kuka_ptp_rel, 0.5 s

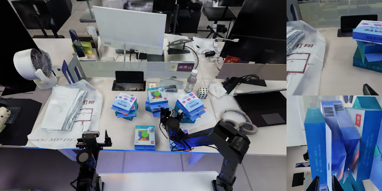R joints 46 105 39 57 31 96, 387 -42 123, 96 23 -17, -17 -2 -99, 14. L joints 4 1 1 -6 0 5, 244 313 142, 99 5 -15, 4 -100 -7, 88. Camera -99 62 858, 63 1 -77, -1 -100 -2

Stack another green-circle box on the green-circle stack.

R: PTP_REL {A1 -1.42, A2 2.54, A3 3.11, A4 -0.35, A5 -1.35, A6 -0.25}
R: GRIP(14.9)
